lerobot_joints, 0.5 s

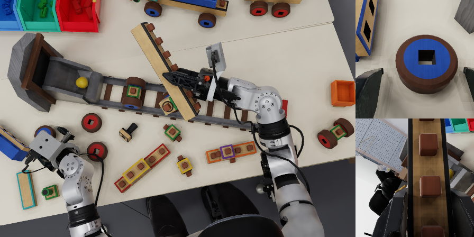R joints -59 -17 -3 19 86 60 -3, 384 36 201, 48 88 -6, 48 -32 -82, 31. L joints -19 40 7 9 -57 29 41, 330 375 18, 63 58 -51, 68 -74 0, 68. Camera 138 62 822, 23 -4 -97, -17 -98 0
{"right_j1.pos": -58.6, "right_j2.pos": -16.6, "right_j3.pos": -2.8, "right_j4.pos": 19.1, "right_j5.pos": 85.8, "right_j6.pos": 60.1, "right_j7.pos": -3.2, "right_grip.pos": 38, "left_j1.pos": -18.6, "left_j2.pos": 40.3, "left_j3.pos": 7.1, "left_j4.pos": 9.2, "left_j5.pos": -57.5, "left_j6.pos": 29.3, "left_j7.pos": 40.9, "left_grip.pos": 83}

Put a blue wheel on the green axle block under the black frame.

{"right_j1.pos": -58.6, "right_j2.pos": -16.6, "right_j3.pos": -2.8, "right_j4.pos": 19.1, "right_j5.pos": 85.8, "right_j6.pos": 60.1, "right_j7.pos": -3.2, "right_grip.pos": 0, "left_j1.pos": -21.2, "left_j2.pos": 40.3, "left_j3.pos": 6.0, "left_j4.pos": 14.8, "left_j5.pos": -55.5, "left_j6.pos": 27.5, "left_j7.pos": 37.7, "left_grip.pos": 83}
